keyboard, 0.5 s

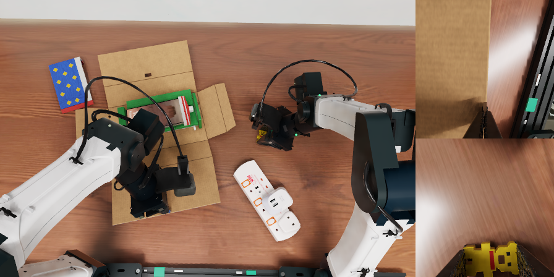R 147 736 319, -50 85 13, 27 1 96, 39. L -100 644 106, 33 89 -33, 19 -40 -90, 3. Camera 750, -1 92 39, 100 1 0

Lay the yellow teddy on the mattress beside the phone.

R> x15 L> a2 f3 s1 k2 x3
